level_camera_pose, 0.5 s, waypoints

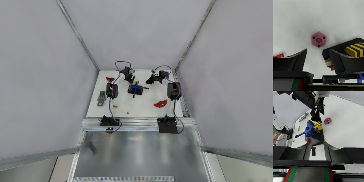R 109 846 603, -96 20 18, 26 50 83, 45. L -111 915 665, 27 88 40, 84 -1 -54, 86. Camera 970, -2 87 49, 100 2 0
R527712401404520518526550583045 L472729416527588540584499446086

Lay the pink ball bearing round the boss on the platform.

R527712401404520518526550583044 L473728417528587542584499446087
